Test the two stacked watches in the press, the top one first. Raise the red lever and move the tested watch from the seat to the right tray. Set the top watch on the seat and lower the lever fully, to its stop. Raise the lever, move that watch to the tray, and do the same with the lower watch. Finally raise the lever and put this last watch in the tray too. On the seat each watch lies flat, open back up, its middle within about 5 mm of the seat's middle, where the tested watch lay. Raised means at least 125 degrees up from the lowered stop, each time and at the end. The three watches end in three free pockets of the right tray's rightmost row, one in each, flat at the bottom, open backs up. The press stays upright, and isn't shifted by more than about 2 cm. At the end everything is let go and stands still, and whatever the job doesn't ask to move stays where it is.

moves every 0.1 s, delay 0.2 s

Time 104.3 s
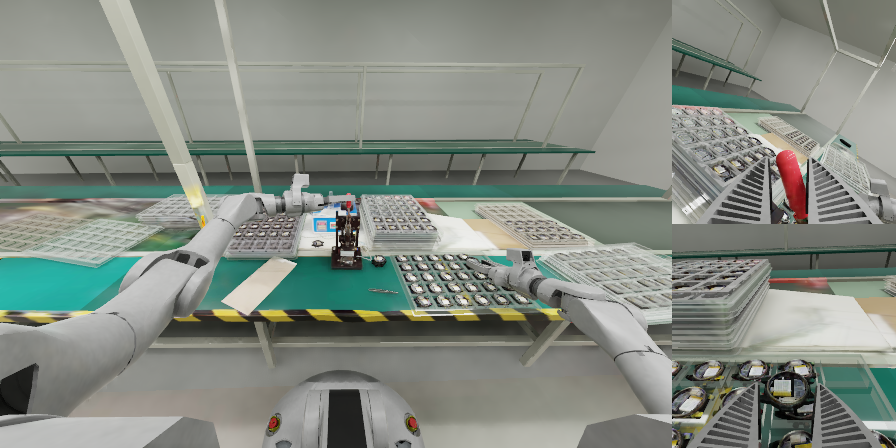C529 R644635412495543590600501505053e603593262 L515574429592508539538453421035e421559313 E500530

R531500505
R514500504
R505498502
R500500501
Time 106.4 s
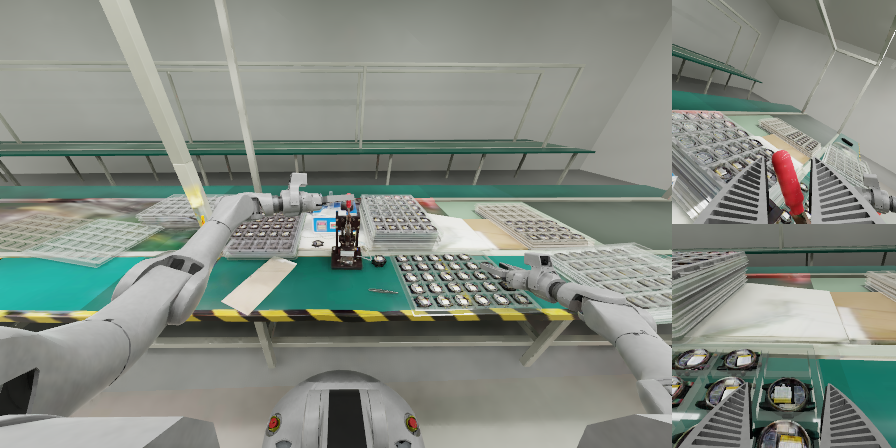C529 R661642415496542591600499505072e605586277 L512572427591508540539456419043e418562310 E500530

R500484494 L460500481
R502486482 L468501486
R502492472 L478502490
R502495456 L489501495
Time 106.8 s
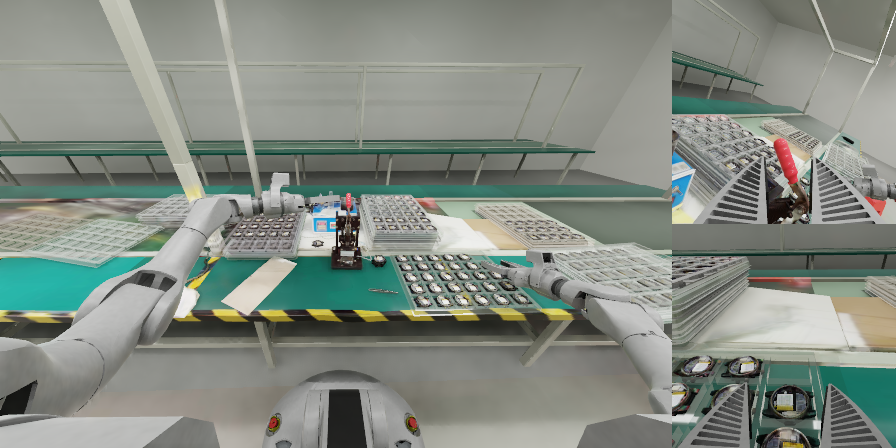C529 R660637413496541591600499505073e607586272 L499571421591508541540460418043e410564303 E500530

R502495444 L495501498
R500499441
R499501442
R499502456
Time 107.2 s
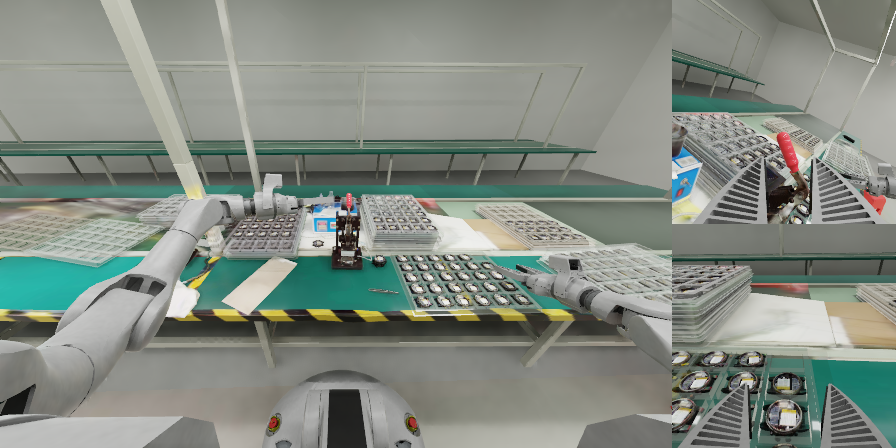C529 R662631397496540591600499504073e610589254 L495571419591508541540459418043e408564301 E500530

R498505469
R499503485
R499502494
hold
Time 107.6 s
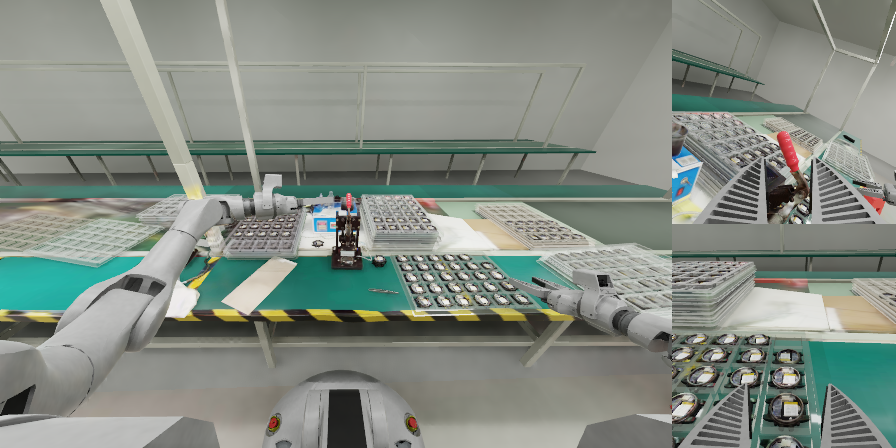C529 R662630382496542591600498505073e610588239 L494571419591508541540459418043e408564301 E500530

hold
hold
hold
hold
hold
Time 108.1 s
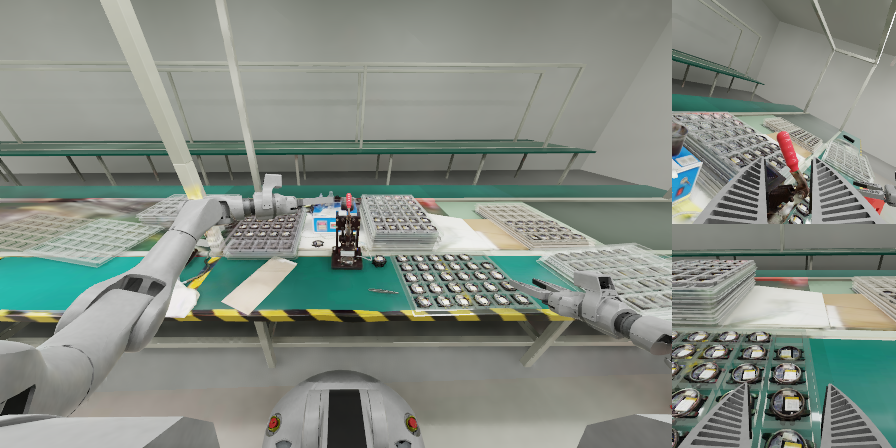C529 R662631381496542591600499505073e610588238 L494571419591508541540459418043e408564301 E500530

hold
hold
hold
hold
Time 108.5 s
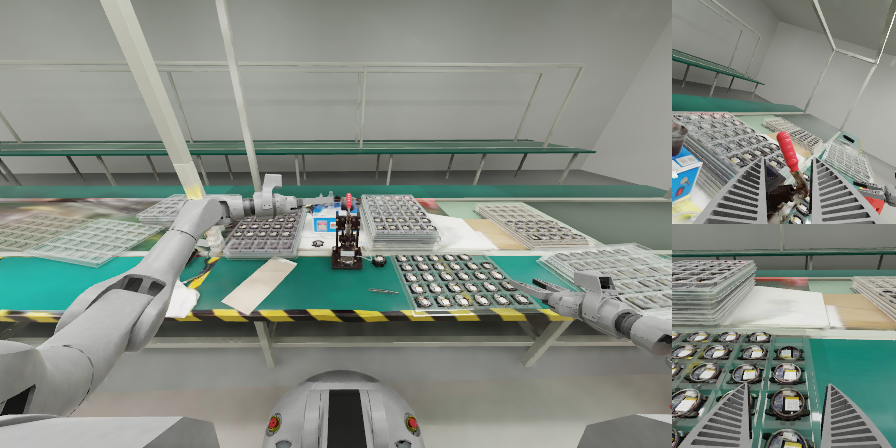C529 R662631381496542591600499505073e610588238 L494571419591508541540459418043e408564301 E500530

hold
hold
hold
hold
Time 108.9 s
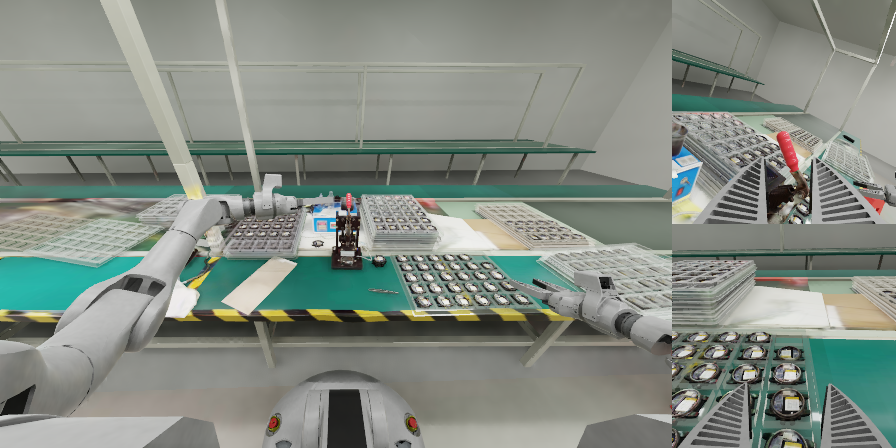C529 R662631381496542591600499505073e610588238 L494571419591508541540459418043e408564301 E500530

hold
hold
